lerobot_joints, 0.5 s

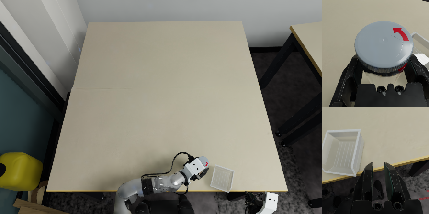R joints 30 -41 -59 -21 61 66 22, 186 -360 85, 82 0 -57, -20 -93 -30, 15. L joints -73 16 -70 3 -82 22 27, 308 -170 133, 51 -78 -36, -83 -55 1, 53. Camera 79 6 1070, 49 0 -87, -3 -100 -1
{"right_j1.pos": 30.3, "right_j2.pos": -40.7, "right_j3.pos": -59.3, "right_j4.pos": -20.6, "right_j5.pos": 61.2, "right_j6.pos": 65.9, "right_j7.pos": 22.0, "right_grip.pos": 19, "left_j1.pos": -73.0, "left_j2.pos": 15.7, "left_j3.pos": -70.3, "left_j4.pos": 2.7, "left_j5.pos": -81.7, "left_j6.pos": 22.0, "left_j7.pos": 27.3, "left_grip.pos": 64}

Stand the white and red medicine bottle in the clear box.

{"right_j1.pos": 30.5, "right_j2.pos": -41.1, "right_j3.pos": -60.1, "right_j4.pos": -20.2, "right_j5.pos": 61.2, "right_j6.pos": 65.5, "right_j7.pos": 22.2, "right_grip.pos": 18, "left_j1.pos": -77.2, "left_j2.pos": 2.5, "left_j3.pos": -71.7, "left_j4.pos": 16.4, "left_j5.pos": -79.6, "left_j6.pos": 21.0, "left_j7.pos": 23.0, "left_grip.pos": 49}
